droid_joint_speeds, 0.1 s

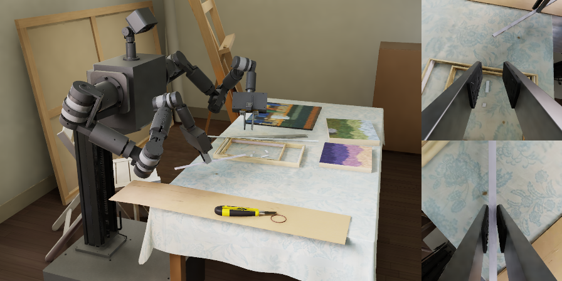R joints 151 -103 15 98 42 -98 -132, 322 6 84, 29 31 -90, 74 -67 0, 9. L joints -124 -62 112 -114 -70 97 28, 421 274 154, 14 -60 -79, -98 -21 0, 26. Camera 951 -1677 823, -32 88 -34, 94 34 0

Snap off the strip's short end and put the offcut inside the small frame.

[0.01, -0.01, 0.03, -0.03, 0.03, 0.04, -0.16, 1.00, 0.00, 0.00, 0.00, 0.00, 0.00, 0.00, 0.00, 0.71]
